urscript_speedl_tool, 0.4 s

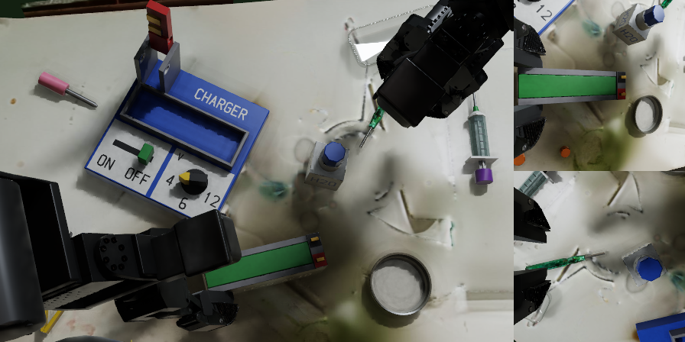R 248 784 362, -5 100 6, -75 -7 66, 31. L 26 823 140, 55 82 14, 25 0 -97, 40. Camera 857, 8 95 31, 100 -8 0

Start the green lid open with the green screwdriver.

speedl(in_tool([0.006, 0.019, 0.027, 0.11, 0.13, -0.29]), a=5) # right
rq_move(157) # right
speedl(in_tool([0.000, 0.000, 0.000, 0.00, 0.00, 0.00]), a=5) # left
rq_move(168) # left
